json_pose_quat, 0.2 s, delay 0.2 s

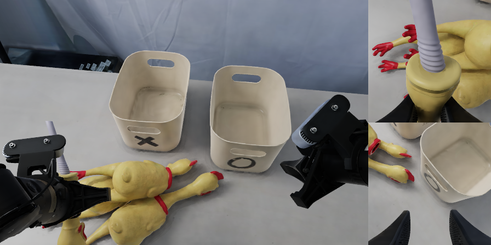R 335 -172 242, 47 41 -78, 77 -63 13, 42. L 240 204 184, 38 11 -92, 27 -96 -1, 19. Camera 71 -16 651, 61 8 -79, 12 -99 0
{"right": {"position": [0.335, -0.172, 0.242], "rotation": [0.082, -0.843, -0.424, -0.319], "gripper": 0.042}, "left": {"position": [0.240, 0.204, 0.184], "rotation": [0.030, -0.970, -0.132, -0.201], "gripper": 0.019}}

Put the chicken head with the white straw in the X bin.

{"right": {"position": [0.336, -0.172, 0.244], "rotation": [0.081, -0.843, -0.424, -0.320]}, "left": {"position": [0.245, 0.203, 0.187], "rotation": [0.033, -0.970, -0.128, -0.204], "gripper": 0.000}}
